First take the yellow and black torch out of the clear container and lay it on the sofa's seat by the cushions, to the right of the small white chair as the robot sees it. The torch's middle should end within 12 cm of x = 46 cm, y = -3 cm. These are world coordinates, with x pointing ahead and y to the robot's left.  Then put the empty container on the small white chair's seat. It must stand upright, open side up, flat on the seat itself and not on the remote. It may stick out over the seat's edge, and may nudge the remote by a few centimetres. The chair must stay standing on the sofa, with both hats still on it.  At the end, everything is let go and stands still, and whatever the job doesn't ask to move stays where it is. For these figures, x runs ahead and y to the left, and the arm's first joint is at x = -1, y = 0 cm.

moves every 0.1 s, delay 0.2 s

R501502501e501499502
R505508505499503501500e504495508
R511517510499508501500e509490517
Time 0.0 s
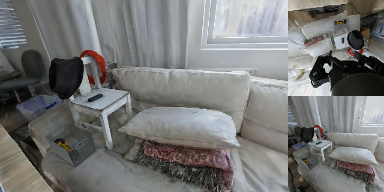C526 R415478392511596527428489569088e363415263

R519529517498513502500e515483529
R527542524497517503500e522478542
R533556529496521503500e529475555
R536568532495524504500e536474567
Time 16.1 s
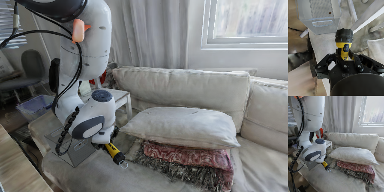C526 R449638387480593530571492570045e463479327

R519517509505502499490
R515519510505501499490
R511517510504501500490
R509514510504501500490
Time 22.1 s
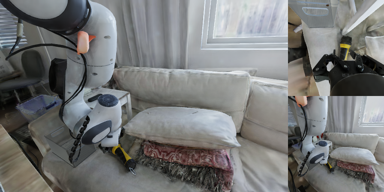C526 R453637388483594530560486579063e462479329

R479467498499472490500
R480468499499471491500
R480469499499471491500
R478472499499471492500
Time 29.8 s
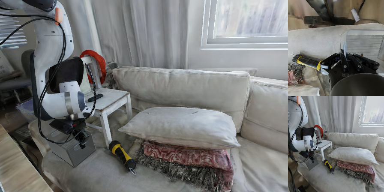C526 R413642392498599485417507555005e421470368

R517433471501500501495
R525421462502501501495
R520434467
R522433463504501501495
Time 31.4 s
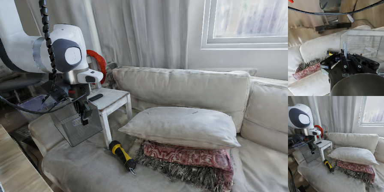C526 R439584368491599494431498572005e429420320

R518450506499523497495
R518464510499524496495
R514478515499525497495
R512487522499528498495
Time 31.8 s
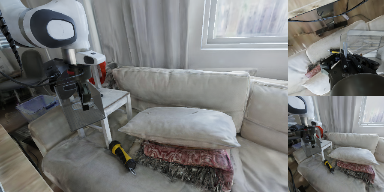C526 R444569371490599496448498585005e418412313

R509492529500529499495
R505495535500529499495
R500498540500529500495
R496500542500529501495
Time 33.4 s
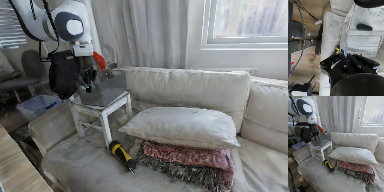C526 R433569409490599502540502592005e421420330

R496515526502510498495
R499517519502506498495
R502517515503504498495
R503515514503503498495
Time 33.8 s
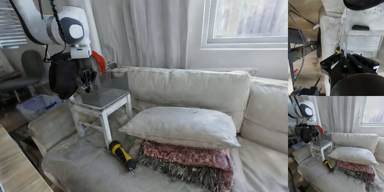C526 R430573414490600502548503588005e421423335

R504511513504502498495
R504508512504501498495
R505506511504501497495
R505506510503501497495
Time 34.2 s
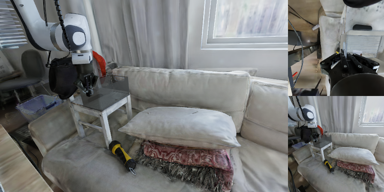C526 R429578415490599502549504587005e423426338

R504507509503501498495
R503508508502501498495
R504506507502501498495
R504505506502501498495
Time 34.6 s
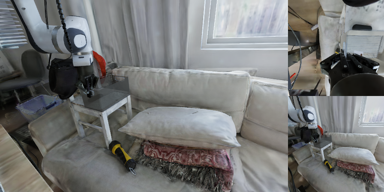C526 R429580416490599503549502587005e424427340

R503503506502501498495
R503502506502501498495
R503501506502501498495
R503501506502501498495
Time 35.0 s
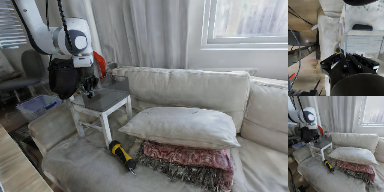C526 R429581416490599503549503587005e424428340

R503501505502501498495
R503501504
R503500504
R502500503
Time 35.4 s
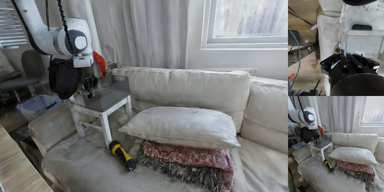C526 R430581417491600503549502587005e423428341

R502501501
hold
hold
hold
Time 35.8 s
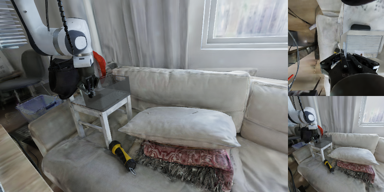C526 R430581418492600505550500587005e423428341

hold
hold
R500500498500500501515
R500499498500500501515
R500499498500500501534
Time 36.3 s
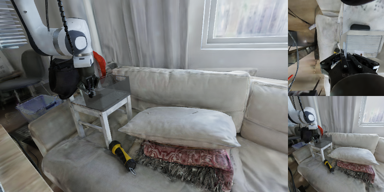C526 R430581418492600505550500587006e423428341

R499498498500500501525
R499492498500500501520
R499486497500500501511
R500467495499500501511
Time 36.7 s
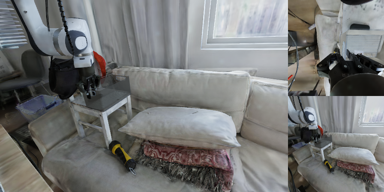C526 R431581418493600505550499586041e423428341

R501448494499500501508
R498433481498499501531
R494425467498499501524
R491434458497498501535
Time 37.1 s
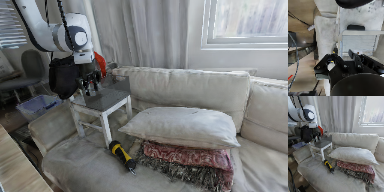C526 R433570420492599508552497586058e420422335

R489446455496498500526
R490466462496498500517
R490481470496498500509
R491491478496498501500
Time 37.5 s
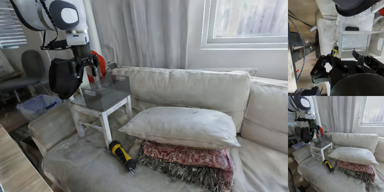C526 R432556414493599508552497585087e413415326

R491496482497498502500
R492497486497498503500
R493497487497498503500
R495496490498498502500
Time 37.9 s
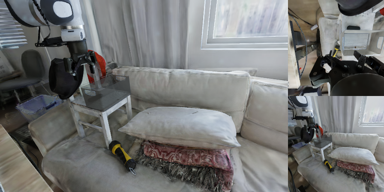C526 R431555411493600507551498586088e409412323

R497496493
R498497496
R499498498
hold
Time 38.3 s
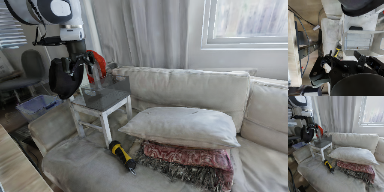C526 R430554409492600505550500587088e408411322

hold
hold
hold
hold
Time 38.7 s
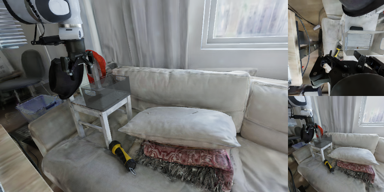C526 R430553408492600505550500587088e407411321

hold
hold
hold
hold
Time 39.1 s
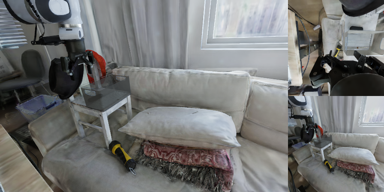C526 R430553408492600505550500587088e407411321

hold
hold
hold
hold
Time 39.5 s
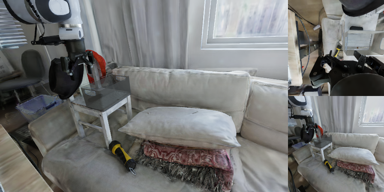C526 R430553408492600505550500587088e407411321

hold
hold
hold
hold
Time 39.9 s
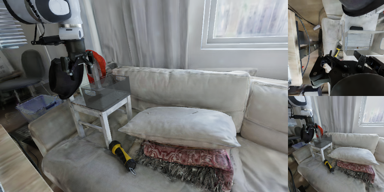C526 R430553408492600505550500587088e407411321

done
